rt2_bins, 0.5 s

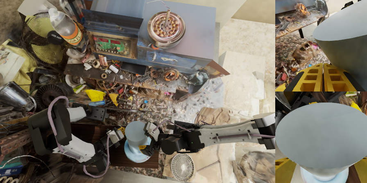R -79 -39 180, -13 82 -56, 85 -20 -48, 94. L -63 69 152, 62 -68 -39, -72 -69 5, 0. Camera -8 3 897, 22 5 -97, 17 -98 -1

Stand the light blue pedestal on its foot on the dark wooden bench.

0 110 119 122 125 88 115 0 128 137 123 140 131 127 255
